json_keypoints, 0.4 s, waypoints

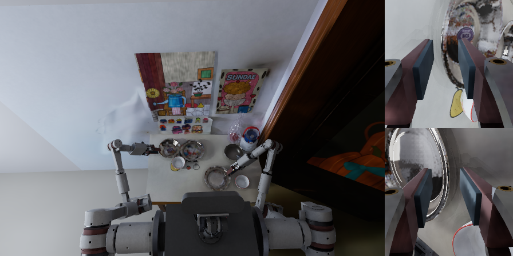R 392 -189 41, -17 55 -82, 25 -78 -58, 26. L 553 271 40, 24 -69 -68, 21 -64 74, 23. Camera -84 49 1287, 55 -1 -84, -3 -100 -1
{"right": {"points": [412.8, -255.2, 139.2, 386.6, -171.0, 54.6, 398.3, -207.1, 27.8]}, "left": {"points": [524.5, 354.9, 121.7, 557.9, 257.6, 56.3, 548.7, 285.4, 24.5]}}

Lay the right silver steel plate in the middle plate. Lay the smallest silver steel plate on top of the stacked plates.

{"right": {"points": [410.2, -245.3, 125.6, 384.7, -165.9, 37.6, 393.7, -192.9, 17.5]}, "left": {"points": [528.7, 343.1, 111.1, 561.0, 248.4, 42.4, 553.6, 270.9, 16.8]}}
